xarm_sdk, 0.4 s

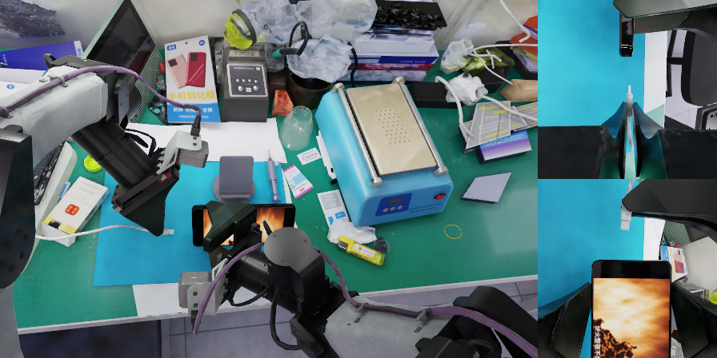R 257 -18 72, 55 75 -36, 52 2 85, 78. L 266 63 74, -41 -61 -68, -85 -1 52, 5. Camera -5 3 725, 47 -16 -87, -7 -99 14
right.set_servo_cartesian([256.9, -18.1, 71.9, 112.7, -22.4, 134.8])
right.set_gripper_position(763)
left.set_servo_cartesian([265.6, 63.5, 73.7, 142.6, -31.3, -67.9])
left.set_gripper_position(52)

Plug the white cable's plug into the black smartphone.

right.set_servo_cartesian([256.9, -18.1, 72.0, 112.6, -22.3, 134.9])
right.set_gripper_position(359)
left.set_servo_cartesian([267.9, 49.1, 72.5, 141.0, -34.1, -65.2])
left.set_gripper_position(0)
